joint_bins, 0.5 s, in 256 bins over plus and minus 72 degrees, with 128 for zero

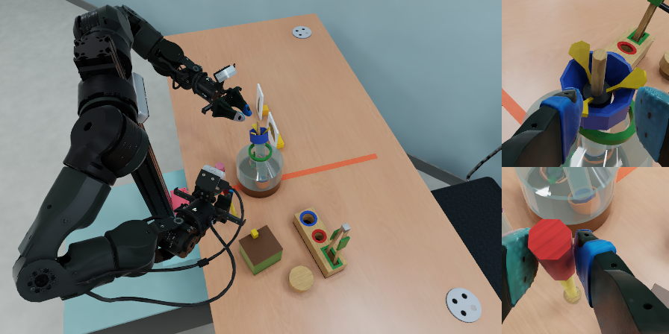R joints -63 50 24 125 32 29 2, 178 -150 238, 61 65 -46, 73 -68 0, 16. L joints -15 -62 58 100 -58 -15 -18, 283 76 222, 61 -78 -17, -73 -63 26, 24. Camera 122 -561 922, 15 55 -82, 96 -27 0

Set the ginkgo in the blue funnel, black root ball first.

128 128 128 128 128 128 128 0 132 141 130 108 143 120 101 199
